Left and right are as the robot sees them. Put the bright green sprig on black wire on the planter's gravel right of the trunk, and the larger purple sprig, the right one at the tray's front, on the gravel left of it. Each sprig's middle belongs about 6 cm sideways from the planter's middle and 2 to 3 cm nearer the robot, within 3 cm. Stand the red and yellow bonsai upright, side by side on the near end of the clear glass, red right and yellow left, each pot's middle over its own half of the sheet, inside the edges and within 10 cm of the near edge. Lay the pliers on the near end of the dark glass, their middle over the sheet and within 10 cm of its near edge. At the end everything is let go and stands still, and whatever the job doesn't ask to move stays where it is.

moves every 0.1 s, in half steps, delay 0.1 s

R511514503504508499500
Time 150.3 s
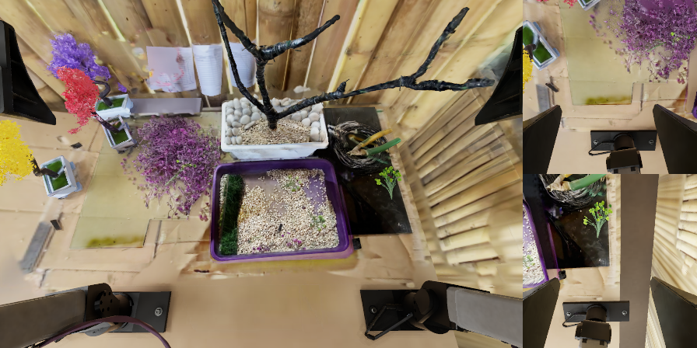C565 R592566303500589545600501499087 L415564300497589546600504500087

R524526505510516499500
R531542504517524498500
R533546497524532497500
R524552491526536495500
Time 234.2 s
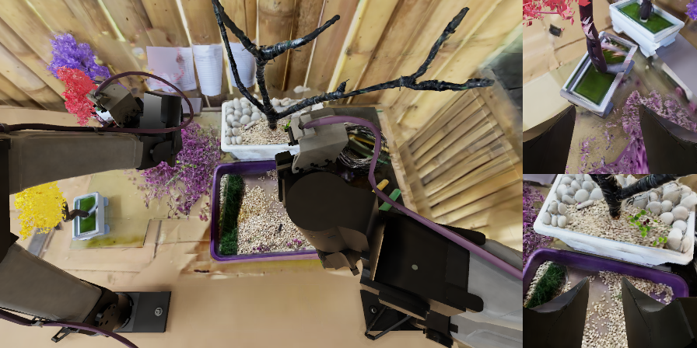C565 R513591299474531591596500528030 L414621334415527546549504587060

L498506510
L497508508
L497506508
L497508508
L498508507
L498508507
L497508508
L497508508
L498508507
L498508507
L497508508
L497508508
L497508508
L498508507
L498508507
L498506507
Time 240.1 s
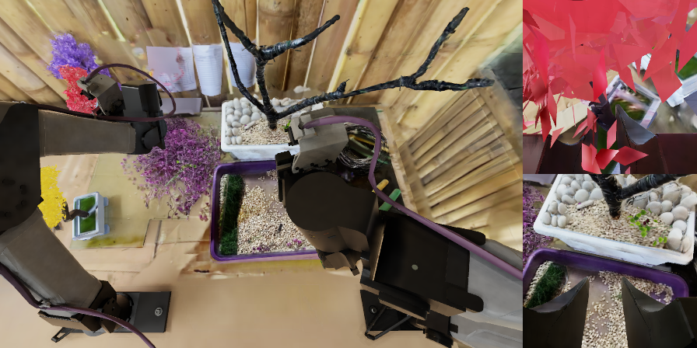C565 R513591299474531591596500528030 L397623341408520534537515592015

L503502503499502499486
L503500503501502499486
L503502503
hold
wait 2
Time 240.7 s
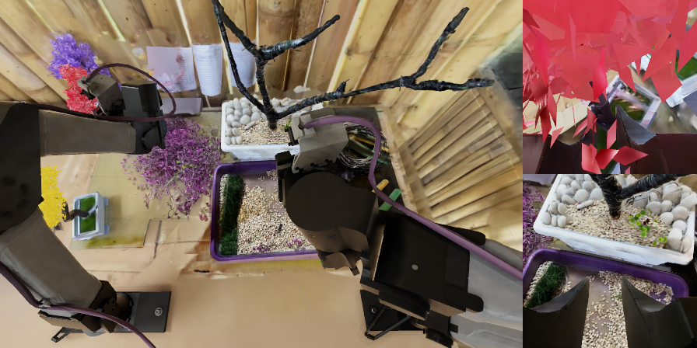C565 R513591299474531591596500528030 L397623341408520534537515592015

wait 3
L503478500
L503456500
L515420489499506499490
L528386477501512499490
L552368459510522499490
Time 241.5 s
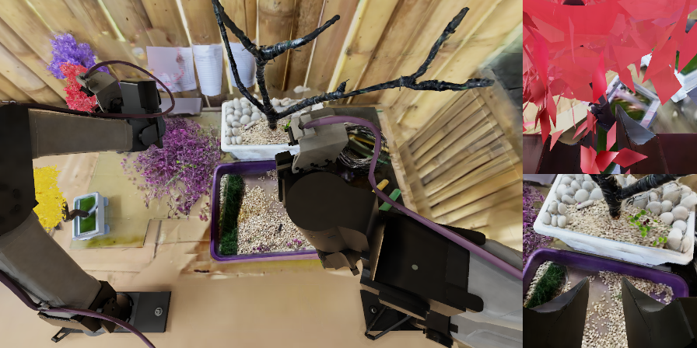C565 R513591299474531591596500528030 L397621340409523535539521590015

L578370440514534500490
L580404428507536502490
L569434430500534503490
L556450437500532503490
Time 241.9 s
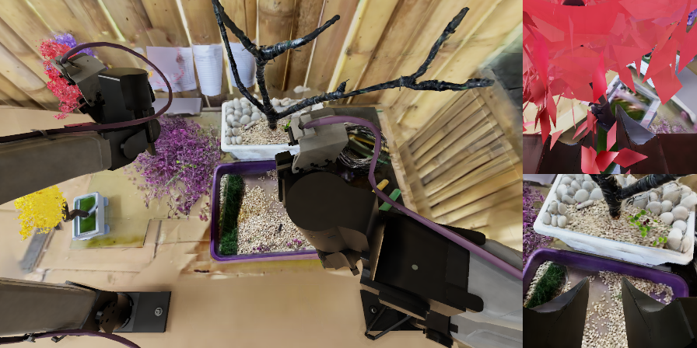C565 R513591299474531591596500528030 L409603332417522552555514582015

L556458434500534503490
L557462433500536503490
L547466442500530503490
L546488441499532501490
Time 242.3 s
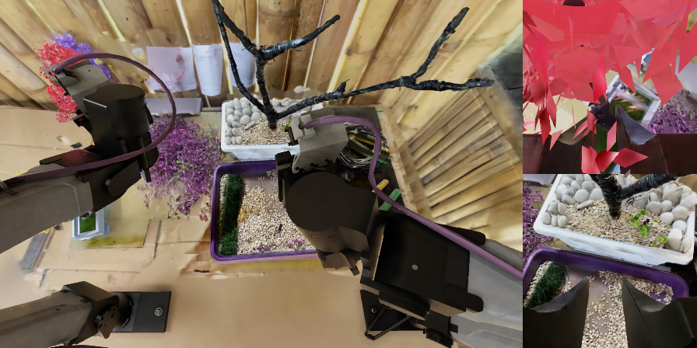C565 R513591299474531591596500528030 L419598323429522567570514570015

L547508436497534500490
L541514445497532500490
L536528450497526497490
L528540454496522496490
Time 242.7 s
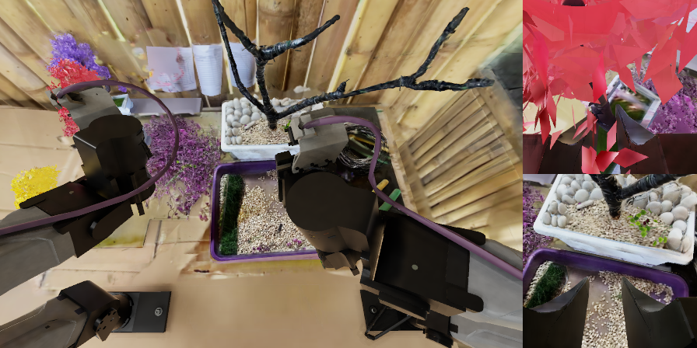C565 R513591299474531591596500528030 L426599314442524578581515556015

L526548454496520496490
L517530468499512496490
L509520469500508494490
L505514468503504494490
